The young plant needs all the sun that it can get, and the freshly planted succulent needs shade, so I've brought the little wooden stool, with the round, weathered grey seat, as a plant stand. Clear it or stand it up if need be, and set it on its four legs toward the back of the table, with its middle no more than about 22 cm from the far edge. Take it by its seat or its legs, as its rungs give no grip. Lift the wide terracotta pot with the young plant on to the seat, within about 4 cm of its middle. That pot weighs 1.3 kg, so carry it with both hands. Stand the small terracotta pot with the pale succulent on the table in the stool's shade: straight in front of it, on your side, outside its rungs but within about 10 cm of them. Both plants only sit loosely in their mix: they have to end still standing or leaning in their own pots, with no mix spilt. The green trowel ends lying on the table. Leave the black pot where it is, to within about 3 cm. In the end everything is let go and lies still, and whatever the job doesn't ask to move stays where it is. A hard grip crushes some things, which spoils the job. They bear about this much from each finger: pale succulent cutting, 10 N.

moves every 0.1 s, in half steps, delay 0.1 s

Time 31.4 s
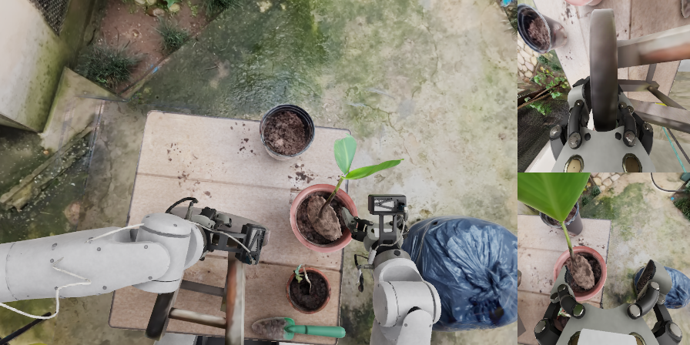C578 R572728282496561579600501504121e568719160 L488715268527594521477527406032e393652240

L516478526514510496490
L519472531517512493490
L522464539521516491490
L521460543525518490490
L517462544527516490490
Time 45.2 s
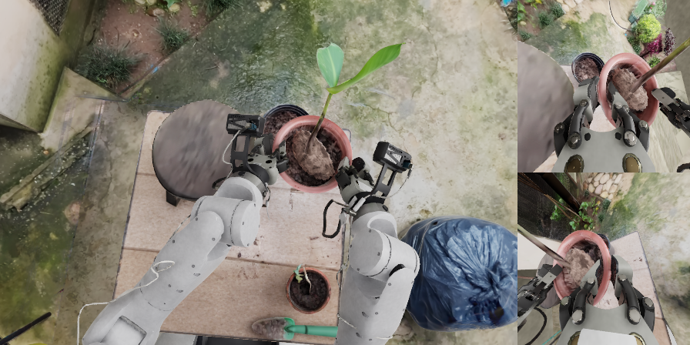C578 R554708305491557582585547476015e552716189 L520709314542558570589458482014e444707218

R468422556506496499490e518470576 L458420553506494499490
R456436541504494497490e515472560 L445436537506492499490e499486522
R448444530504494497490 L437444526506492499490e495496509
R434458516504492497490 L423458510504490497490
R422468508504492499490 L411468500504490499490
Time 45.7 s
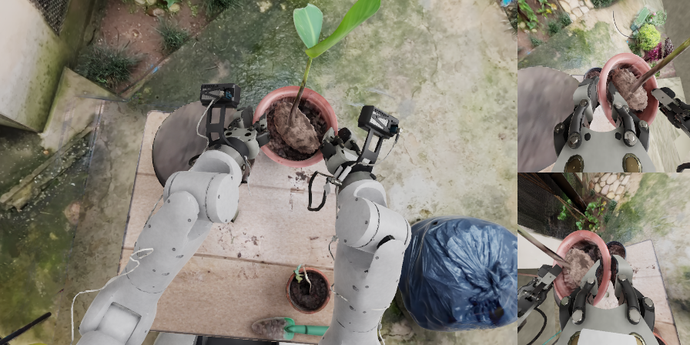C578 R542695315488556582586547481015e552710204 L507696322538557572590458486014e442704224

R415478499504492499490e492492513 L403476491504488499490
R412480495504492499490e496492511 L401480487504488499490
R412480495504490497490 L401480485504488499490
R410480496504490497490 L401480485506488499490
R410480496504490499490 L401480487506488499490
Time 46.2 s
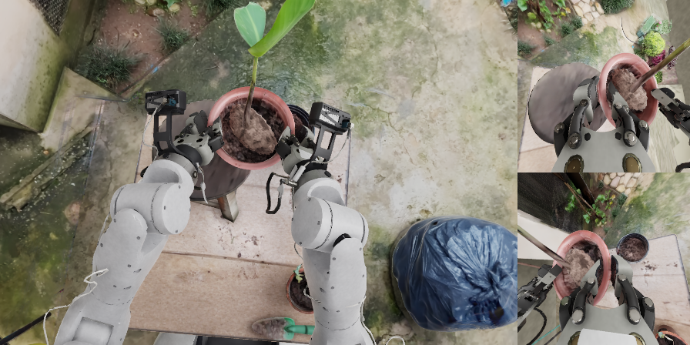C578 R520693314481556580587547488015e548708206 L484693319532558575590458494014e431706219

R410484496504492499490 L401482485504490499490
R422488496504492499490e486490512 L413488489504490501490
R437492498504494499490e494490511 L428492491504490501490
R457498499504496497490 L448500494504494499490
R467502499504496499490 L459502496504496499490
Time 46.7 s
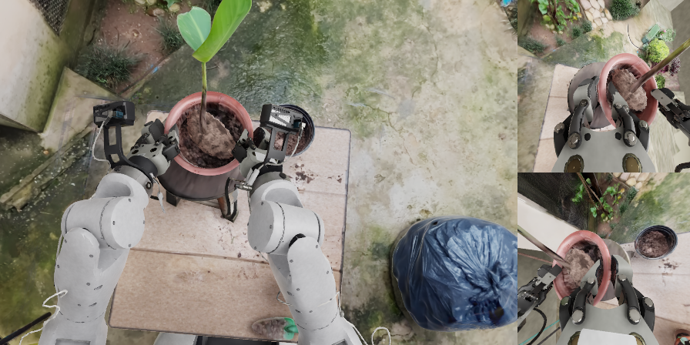C578 R501693313476556579588547494015e543706207 L465694315527557577591458500014e421708212

R484506500 L474506500e473498484
R494508501 L486506502e474496488
R500504502 L490502504
R502502502e511500504 L492502503
Re511500506 L494500501
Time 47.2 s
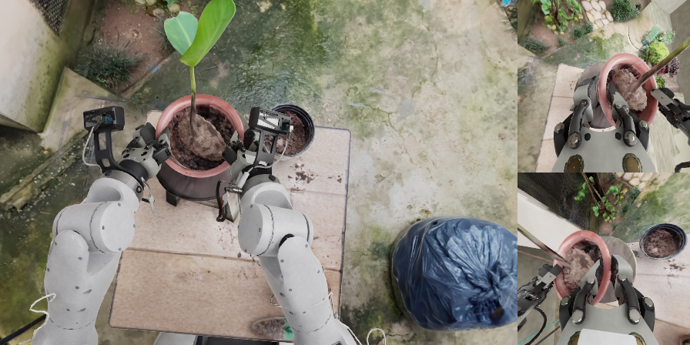C578 R497695312474555580588547496016e542707206 L461696314527556578590457500014e417708208

R504502501 L494500501
R504502501 L496498501
R504502501 L496498501
R504502501 L496498503
R504502501 L496498503
R504502501 L496498501
R504502501 L496498501
R504502501500500498520 L496498503502498502521
R504502501500500498520 L496498503502498502521
R504502501500500498516 L500500500500500500517
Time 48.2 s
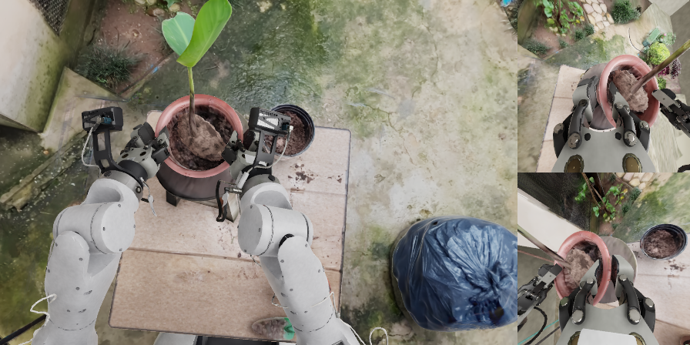C578 R497695313475555580588547496025e543707206 L460696315525555579591458501024e417708207

L506502497
L506502497
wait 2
R501492492 L501492492
R503482483 L498482484
R514468476504502501500 L485466484504500499500
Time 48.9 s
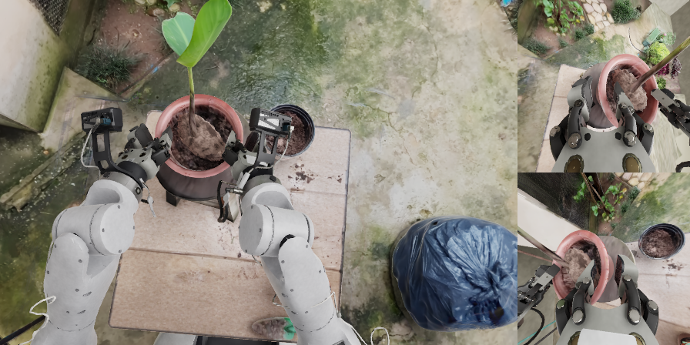C578 R498695312475556579589546496034e544707206 L460695313526556579591458501034e416708207

R526464472508504501500 L476456486506500499500
R547466466516510498513 L465444493512504496500e467488499
R563470464524514496513 L458436502515506494500e465488495
R581482463534518495522e514544411 L449442512515502494500
R594494465538520494516e511546385 L454448519517502493500
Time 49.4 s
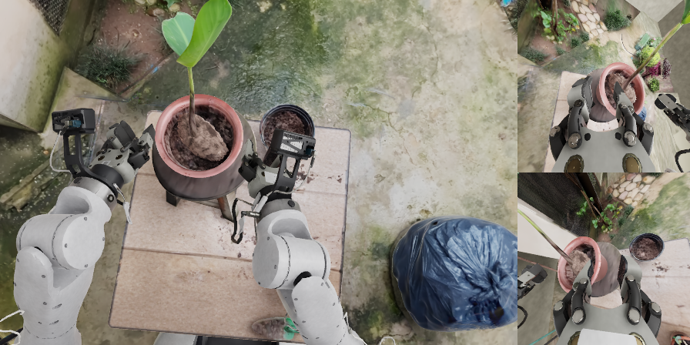C578 R509685305483542589589545496049e549712199 L453682312531548582589455493034e411706207

R590522456532518495522 L465466520514502496500
R587536450527516492515 L472480516509502495500e488494498
R569562439519510489517 L485490510e486494498
R554574429512504486511e548504363 L489500506
R537594415502496486512 L496502501
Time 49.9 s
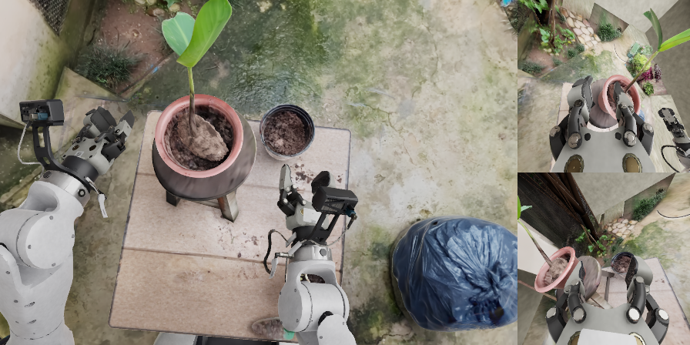C578 R529691293497516599592539496079e558719168 L447675315534539586587452487034e409705207

R528604407498494486507
R523610403495492483510
R519612402493490483507
R519610402493492483510 Le486492500
R519612402493492483507 Le484492500
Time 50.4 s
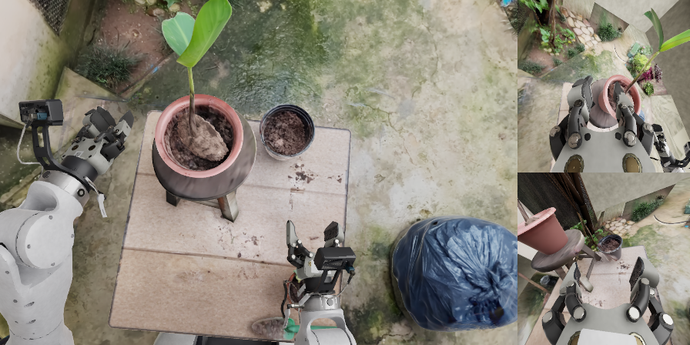C578 R536715271493515599596526503095e572711137 L447675315534539586587452487034e409705206

R519614402491490483509
R521612402491490483506
R519610402493490483509
R519610402495490483507e516456459
R520606404495492483510e509464468
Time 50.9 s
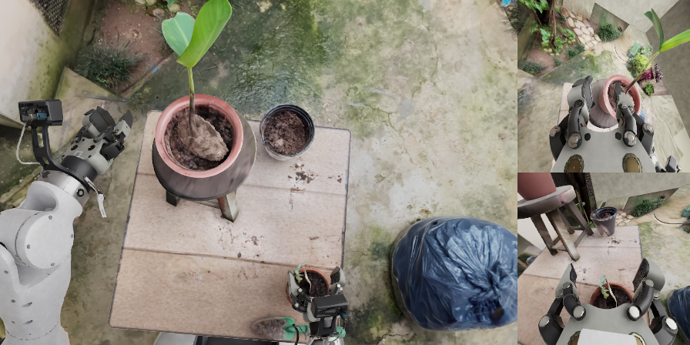C578 R540741247487520597599512511108e582698122 L447675315534539586587452487034e407705206

R520604406494494485507
R514586423494492487507
R512572435496494488500
R509548456499496492500
R505536467
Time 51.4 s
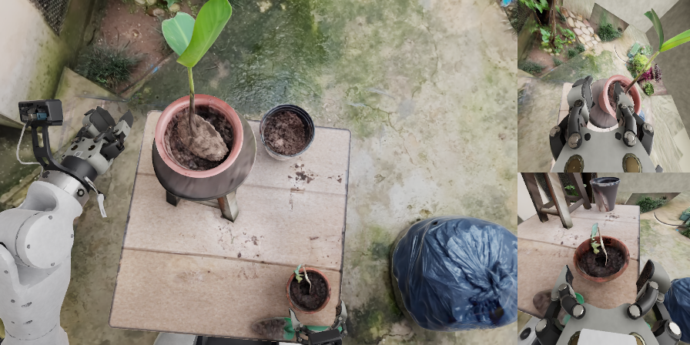C578 R544762228484524596599500517118e584693118 L447675315534539586587452487034e407704206

R502514486 Le490494502
R499506494 Le490494502
hold
hold
hold
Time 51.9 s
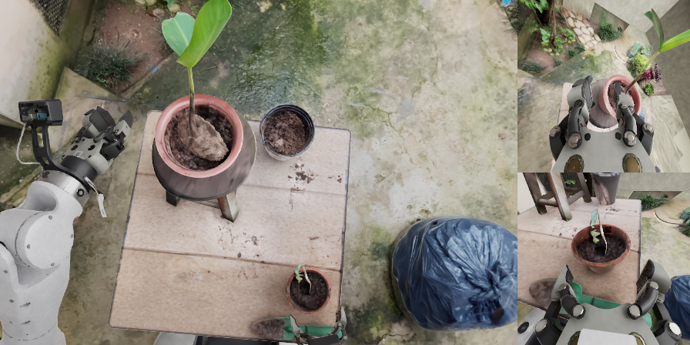C578 R545765225483525595598500517119e583693118 L447675315534539586587452487034e406704206

R498504510
R495512521
R492520540
R490524552
R493518546
R497512533
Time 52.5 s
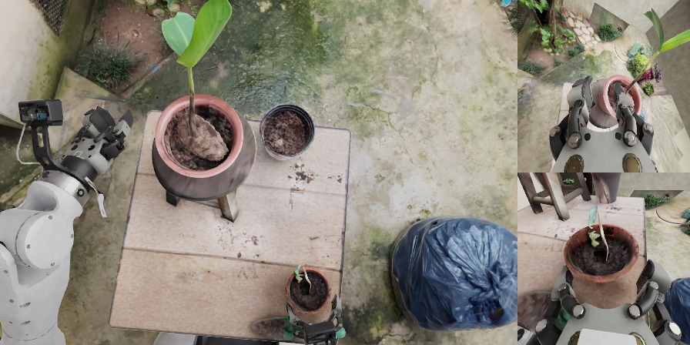C578 R543769232483525595598500517119e581698122 L447675315534539586587452487034e406704206

R498508514500498500460
R499502506500500500460
R500500502500500498460
R502500502500500498460
R502500502498500500460
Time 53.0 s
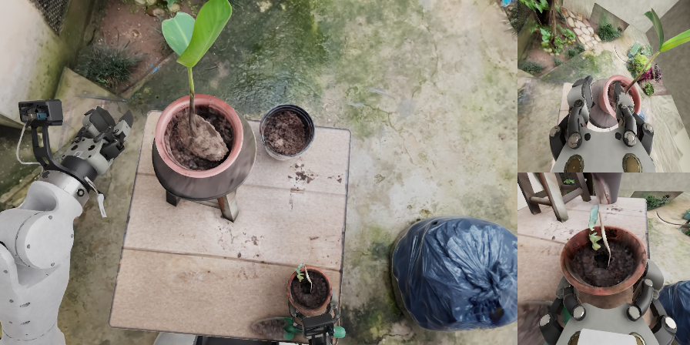C578 R542770235483524595598500518104e580701124 L447675315534539586587452487034e406704206

R502502502498500500460
R502494500
R502486500
R502476500
R500466502
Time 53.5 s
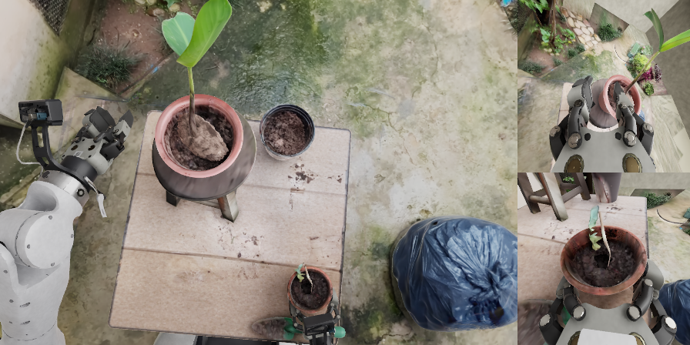C578 R543769235483526595598500518104e581700123 L447675315534539586587452487034e406704206

R498470502
R498476502
R500486502
R500490502
R500494502
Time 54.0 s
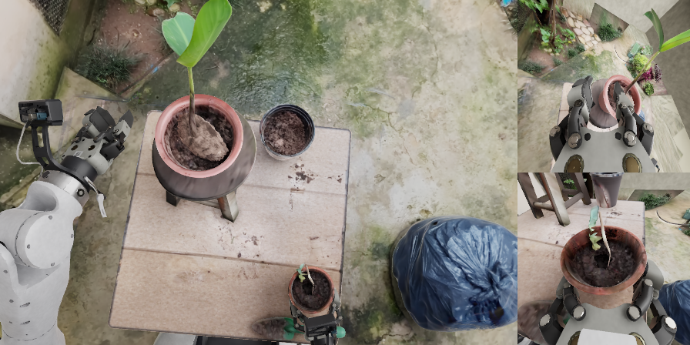C578 R543765235483526595598500518104e582698122 L447675315534539586587452487034e406704206

R498494502
R498494502
R498494502
R500496502
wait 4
R487498506502498500490
R476498512502494500490
